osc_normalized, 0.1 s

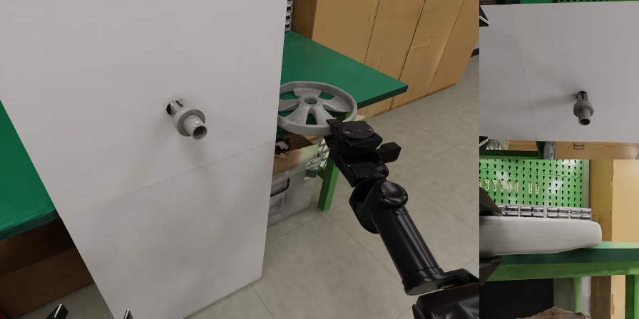R 659 -644 12, 91 -42 -1, -1 0 -100, 38. L 555 87 21, 73 -68 6, -68 -73 0, 105. Camera 189 81 559, 60 -49 -63, -63 -78 0

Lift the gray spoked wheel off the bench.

[-0.014, 0.000, 0.039, 0.000, 0.000, 0.000, 0.99, 0.000, 0.000, 0.000, 0.000, 0.000, 0.000, -1.00]
